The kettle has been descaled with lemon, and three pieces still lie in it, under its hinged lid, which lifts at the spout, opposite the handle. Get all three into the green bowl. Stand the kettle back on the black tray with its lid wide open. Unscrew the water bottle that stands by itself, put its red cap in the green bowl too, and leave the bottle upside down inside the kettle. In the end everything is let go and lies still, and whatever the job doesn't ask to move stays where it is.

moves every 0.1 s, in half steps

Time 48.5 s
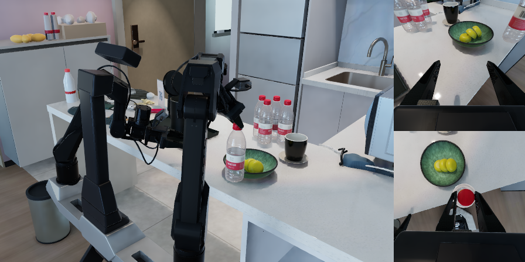C523 R534599500554580528545502410030 L494632544598520497497500400086

R482500515 L537506435500514497505
R482500515496504499490 L536508434500514497500
R482500515496504499490 L536508434499514496500
R482502515496502496490 L536510434499514496500
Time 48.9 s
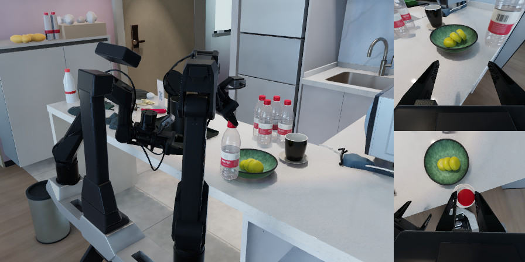C523 R531598503554580526542501409030 L500634531598518487487500401090

R482502515496504496490 L536510434499514496500
R482500515 L537510432499514496500
R482500515496502499490 L536510434499514496500
R490500507 L539510437499514493500
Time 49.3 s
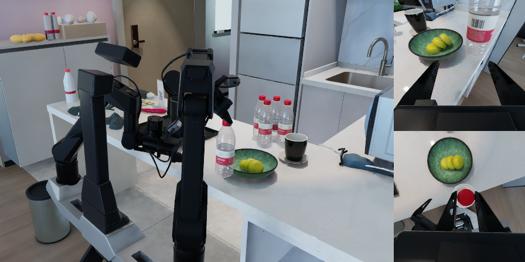C523 R527598506555580525540501409030 L507635518596514478477500403090

L538510439499512493500
R501502496 L544514448497510492500
R501502496 L550514456497508492500
L552518471497504492500
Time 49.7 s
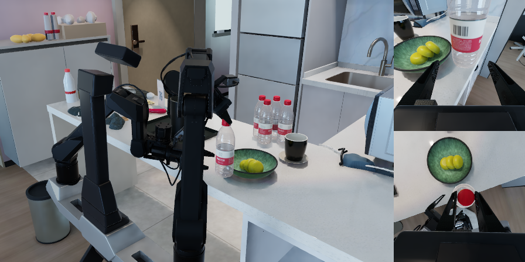C523 R527598506555580524540500408030 L515636509596508471471500404090

L548516478496502490500
L538516485497500492500
L531512489499500493493
L527508490497500494493
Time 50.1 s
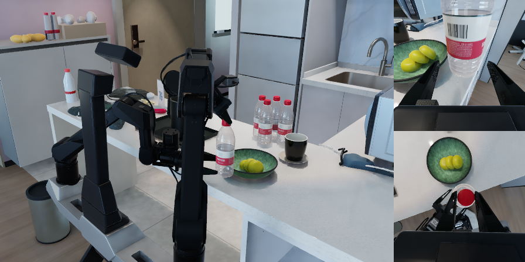C523 R527598506556580524540499408030 L522638506595502470470500404085

L524502493
L520502494499500496500
L516500496
L514502497500500497492
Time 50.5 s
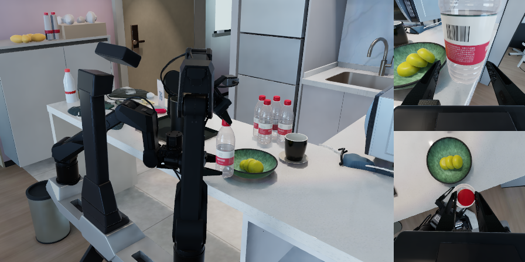C523 R527598506556580524540499408030 L526639505595500470470500405082

L516500496499498499492
L518500496
L511498497
L506496500500500500460
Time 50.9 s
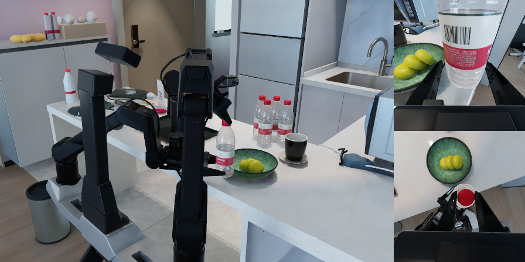C523 R527598506556580524540499408030 L528639504595500470470500405069

L503496500500500500460
L504496501500498497460
L503496503499498499460
L503496503500498500460
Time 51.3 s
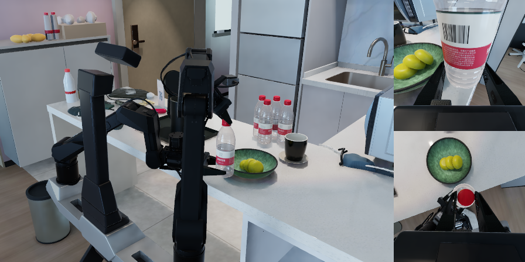C523 R527598506556580524540499408030 L528639504595500470470500405062

L503496503
hold
hold
hold
R500500500500490500490
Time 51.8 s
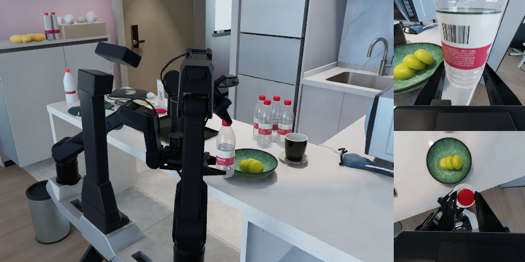C523 R527598506556579524541499409030 L528639504596500471471500404062

R499500501500478500490 L500500500500502500490
R499500499501468501490 L499500496500506500490
R500500497501464501490 L499500496500508500490
R500500497503464500490 L500500497500508500490
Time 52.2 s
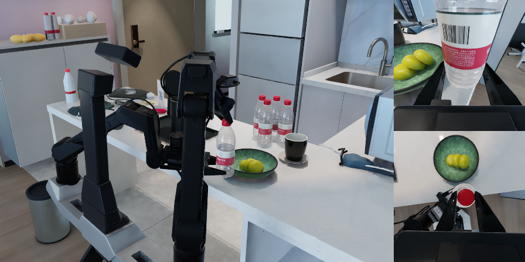C523 R527598507549580536561498421030 L528639504595500469469499405062

R501500499503464500490 L499500499500508500490
R500498500501464501490 L499500499499510499490
R501500501501464501490 L500498500499510499490
R501500501503464500490 L501498501501510499490
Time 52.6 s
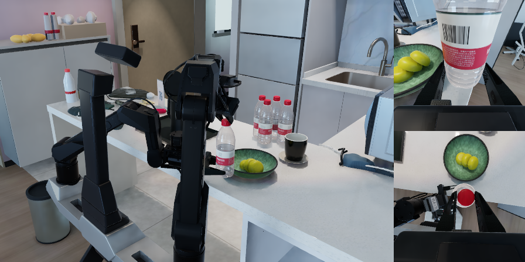C523 R526598507536580548581499441030 L528639504593500463463499407062

R503500500503464500490 L500496500501510499490
R503498500503464503490 L500498500499510499490
R501498501503464503490 L501498501499510499490
R503498503503464500490 L500498503501508499490
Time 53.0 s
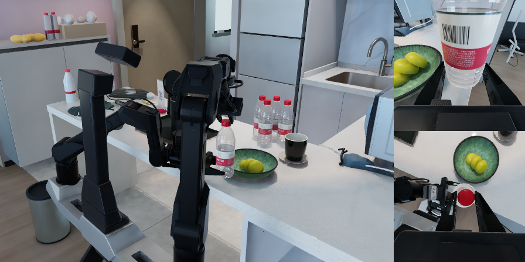C523 R526598507521580556594499466030 L528640503590500456456500410062

R503498503503464500490 L500498503500508500490
R501496501503464503490 L500498503500510500490
R501496501503464503490 L501498501500510500490
R503498503501464501490 L501498504499508499490
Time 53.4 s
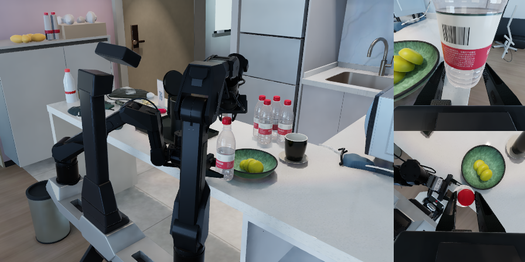C523 R525596507505578562600499493030 L527644503587505451451498413062

R500508500499464501490 L501484501499508493490
R504516499494466503490 L504460501499510487490
R501514499493464504490 L507454501497510486490
R503512500496464504490 L507458504499508487490
